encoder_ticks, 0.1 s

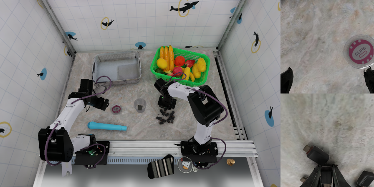R joints 36 104 61 -47 -1 51, 248 -135 13, -1 0 -100, -30 -95 0, 15. L joints -4 68 43 -43 9 19, 255 264 98, 37 -17 -91, -41 -91 0, 92. Camera -176 -29 971, 48 5 -87, 2 -100 -5
2453,3233,2737,1509,2040,2634,15,2000,2820,2534,1560,2145,2263,92

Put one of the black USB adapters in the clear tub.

2452,3227,2744,1497,2040,2634,2,2000,2820,2534,1560,2145,2263,92
